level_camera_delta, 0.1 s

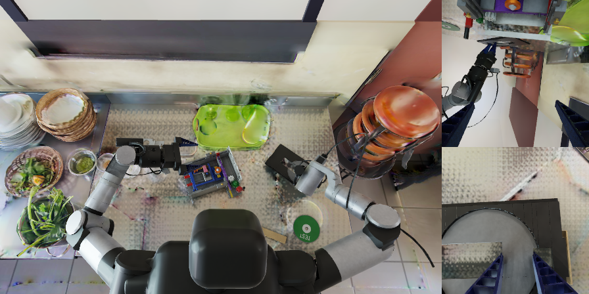R 422 1128 359, 31 88 36, 77 -1 -64, 36. L -78 959 395, 91 38 15, -22 15 96, 102. Camera 1171, 2 91 41, 100 -2 0

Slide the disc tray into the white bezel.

R460486535499470502464 L500500500500500500501
